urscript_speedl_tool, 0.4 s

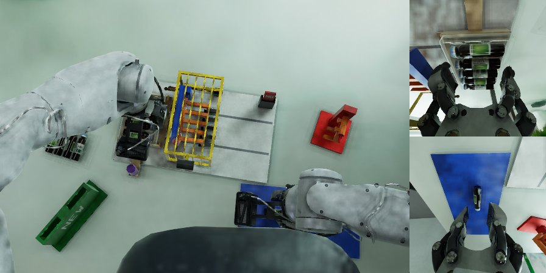R 174 968 64, -10 99 1, 9 0 100, 39. L -153 986 291, -1 100 0, -99 0 17, 96. Camera 1028, 0 97 24, 100 0 0

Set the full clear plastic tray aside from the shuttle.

speedl(in_tool([0.000, 0.000, 0.000, 0.00, 0.00, 0.00]), a=5) # right
rq_move(171) # right
speedl(in_tool([0.132, 0.023, -0.094, -0.01, 0.00, 0.16]), a=5) # left
rq_move(89) # left
